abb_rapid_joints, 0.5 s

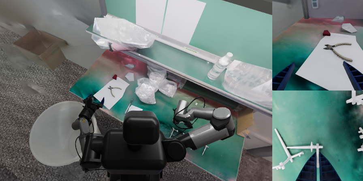R joints 65 -127 -46 -134 108 -57 -66, 257 -363 20, 5 -22 -97, -67 72 -20, 4. L joints 9 13 27 -120 -114 -50 -42, 434 313 82, 92 -28 -27, -29 -96 0, 102. Camera -96 1 1185, 48 -1 -88, 0 -100 1
T_ROB_R: MoveAbsJ [65.3,-126.9,-45.7,-134.4,108.4,-57.2,-66.2], vmax, fine, tool0;
T_ROB_R: g_MoveTo 4.1;
T_ROB_L: MoveAbsJ [8.6,13.2,27.5,-120.0,-113.9,-50.3,-42.4], vmax, fine, tool0;
T_ROB_L: g_MoveTo 102.2;

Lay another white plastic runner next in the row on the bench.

T_ROB_R: MoveAbsJ [62.7,-124.2,-46.2,-136.0,106.0,-60.1,-68.4], vmax, fine, tool0;
T_ROB_R: g_MoveTo 0.0;
